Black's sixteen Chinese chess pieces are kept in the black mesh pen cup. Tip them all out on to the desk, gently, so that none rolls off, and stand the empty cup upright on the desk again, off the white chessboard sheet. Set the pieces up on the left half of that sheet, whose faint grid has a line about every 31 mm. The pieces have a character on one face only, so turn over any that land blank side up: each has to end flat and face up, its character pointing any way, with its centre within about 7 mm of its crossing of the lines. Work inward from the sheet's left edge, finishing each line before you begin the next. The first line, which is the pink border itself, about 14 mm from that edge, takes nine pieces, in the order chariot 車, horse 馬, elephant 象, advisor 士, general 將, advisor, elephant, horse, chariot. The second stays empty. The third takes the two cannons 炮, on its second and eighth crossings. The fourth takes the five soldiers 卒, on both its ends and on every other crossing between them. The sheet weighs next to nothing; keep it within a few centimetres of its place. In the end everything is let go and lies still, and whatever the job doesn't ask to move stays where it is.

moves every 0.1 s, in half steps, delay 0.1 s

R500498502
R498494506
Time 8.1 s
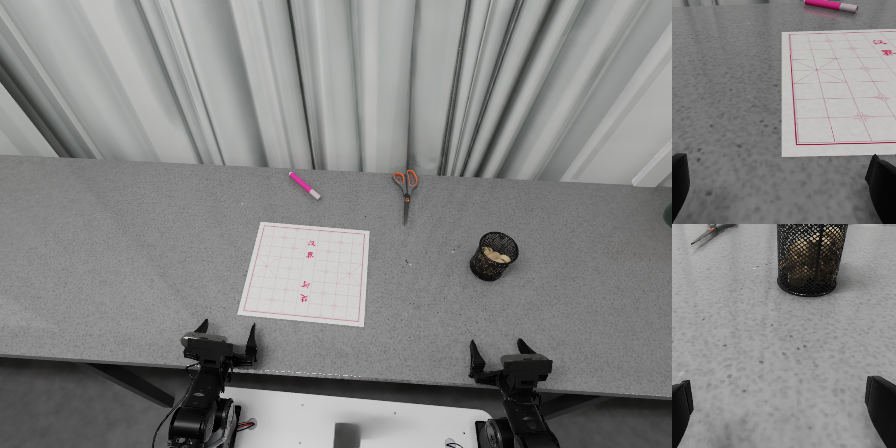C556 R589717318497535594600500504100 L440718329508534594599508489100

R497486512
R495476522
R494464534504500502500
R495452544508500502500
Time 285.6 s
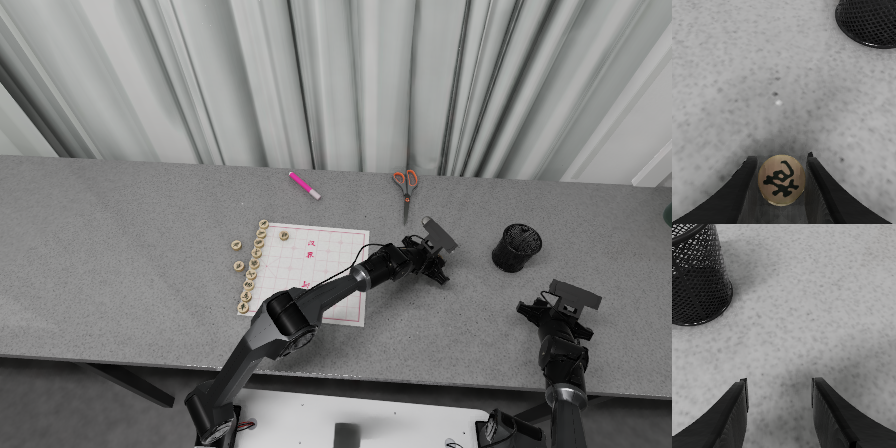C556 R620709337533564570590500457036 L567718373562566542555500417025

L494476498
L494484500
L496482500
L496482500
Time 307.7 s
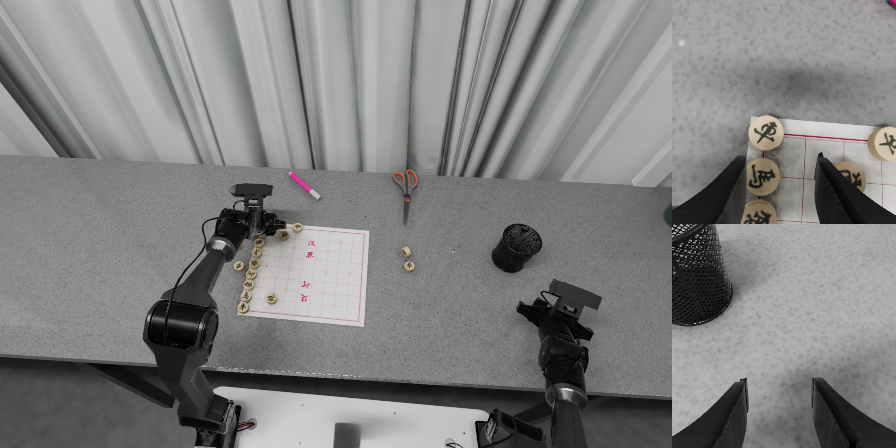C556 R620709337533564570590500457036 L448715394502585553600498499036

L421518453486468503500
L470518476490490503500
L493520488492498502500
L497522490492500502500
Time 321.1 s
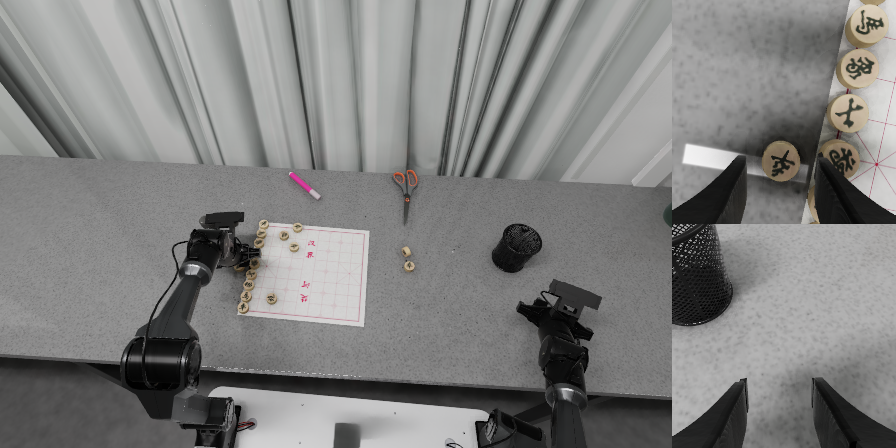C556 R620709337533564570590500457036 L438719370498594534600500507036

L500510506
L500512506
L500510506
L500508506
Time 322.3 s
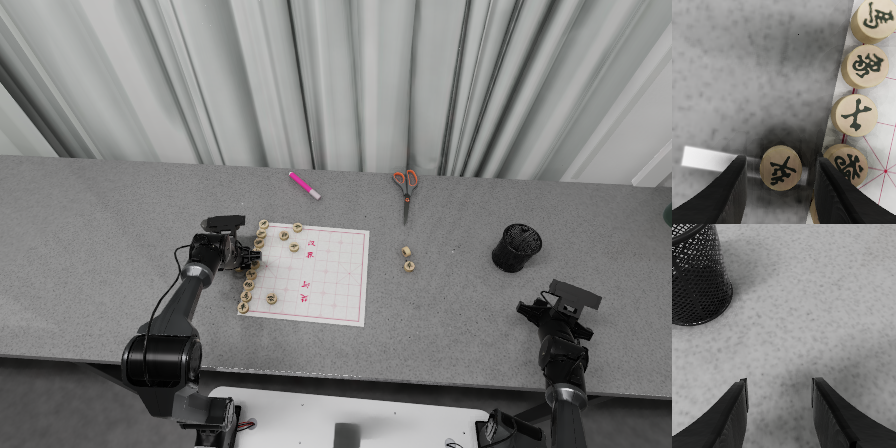C556 R620709337533564570590500457036 L438722371498594535600500507036

hold
L500510502
L500528502
L500536502
L500526502
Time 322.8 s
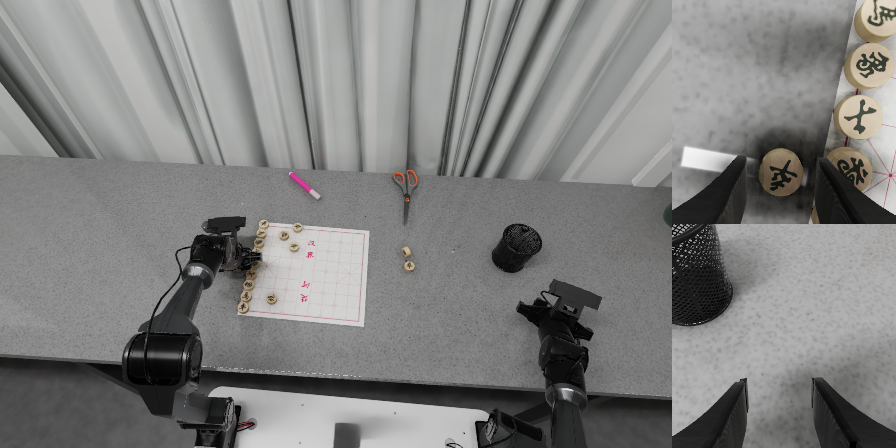C556 R620709337533564570590500457036 L438724371498594535600500507036

L500510502
hold
hold
hold
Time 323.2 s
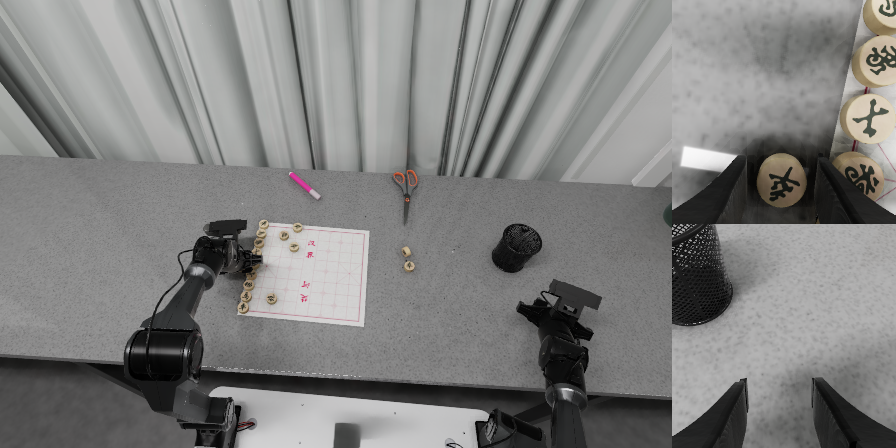C556 R620709337533564570590500457036 L438727371498594535600500507036

L500500500500500500482
L500500500500500500482
L500500500500500500491
L500500500500500500494
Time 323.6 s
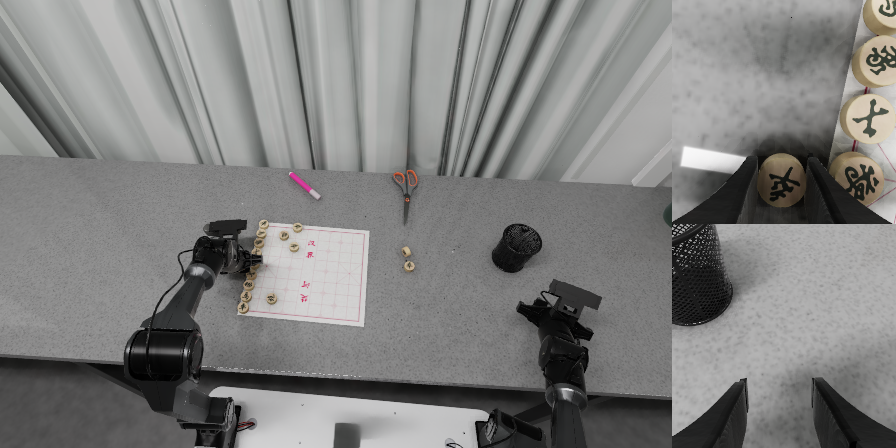C556 R620709337533564570590500457036 L438727371498594535600500507025

L500500500500500500494
L500500500500500500494
L502464500500500500504
L502428498
L500434498
L500456496
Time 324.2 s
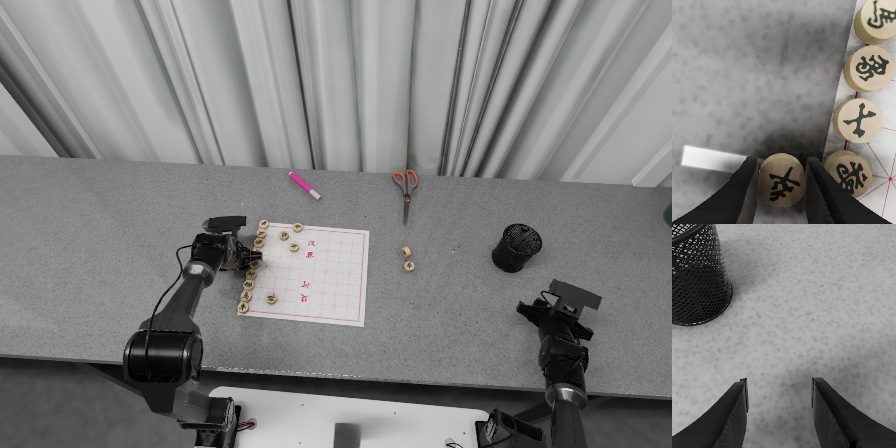C556 R620709337533564570590500457036 L438722372498594535600500507025

L500480494
L500488496
L500488496
L500486498
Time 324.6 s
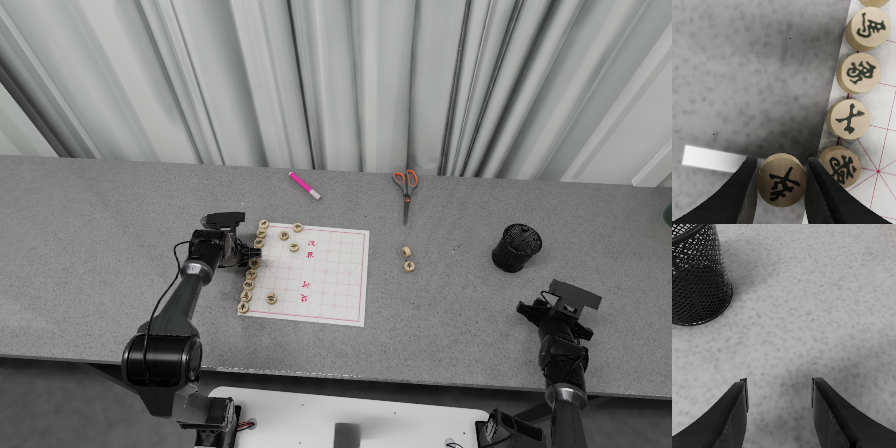C556 R620709337533564570590500457036 L438719371498594534600500507025

L500488498
L500492498
hold
hold
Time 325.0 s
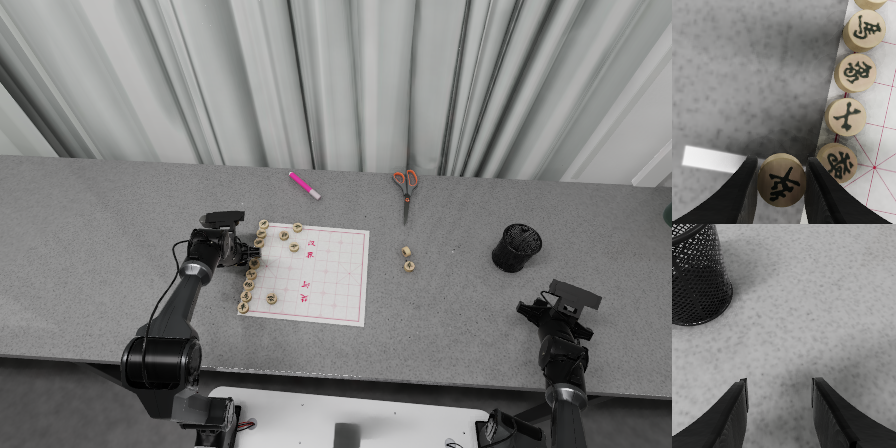C556 R620709337533564570590500457036 L438718371498594535600500507025

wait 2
L518500503498508500500
L567500508498530500500
L627500508496558500500
L670504502494576500500
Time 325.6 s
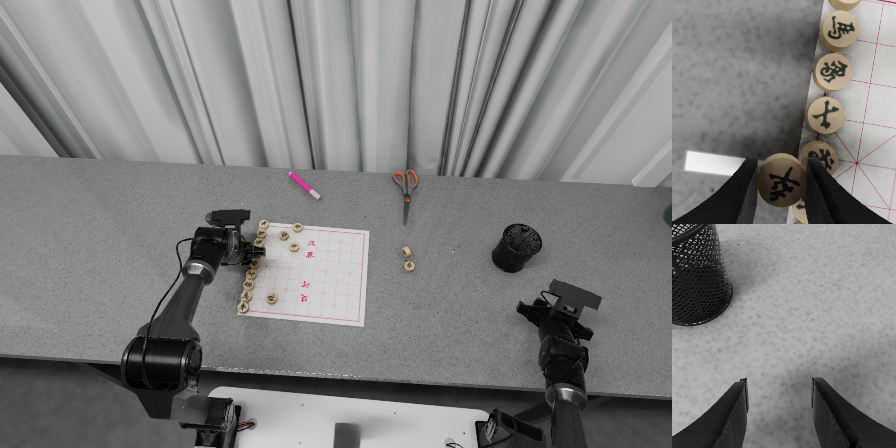C556 R620709337533564570590500457036 L444716372500594535600500498025

L676508489492578500500
L635508482494558500500
L575508485494532500500
L532508492496512498500
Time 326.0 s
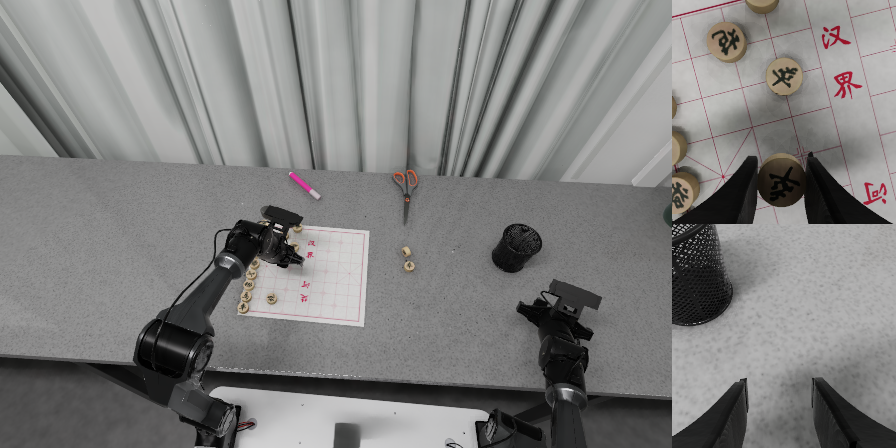C556 R620709337533564570590500457036 L469716371513594531591501459025

L512508497
L508508498
L506508498
L506508498
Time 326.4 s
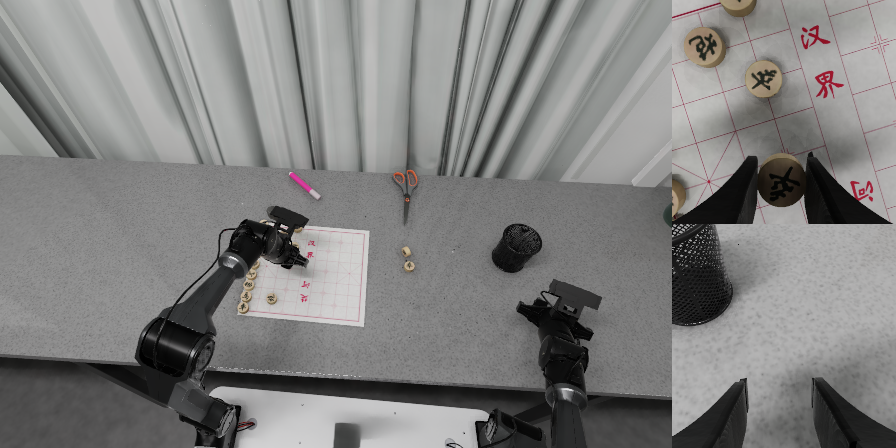C556 R620709337533564570590500457036 L471716370513595530590501457025

L506508498
L504506498
hold
hold
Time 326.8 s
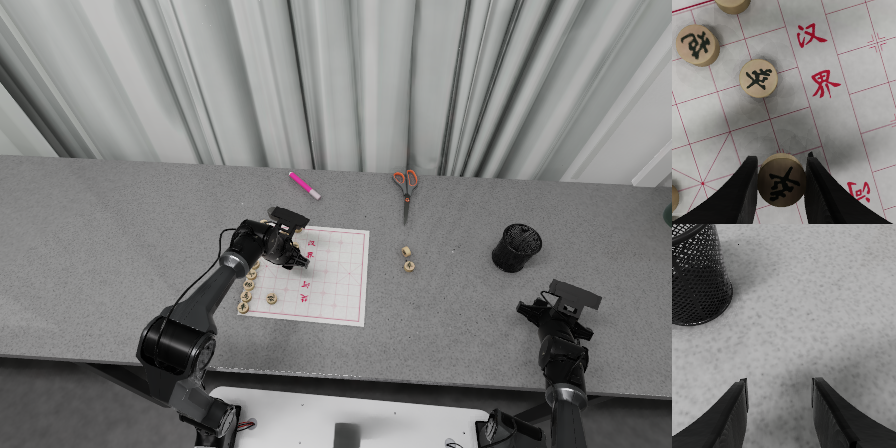C556 R620709337533564570590500457036 L471717370514595529590500457025

hold
L500518500
L502550502
L502562502
L502542502
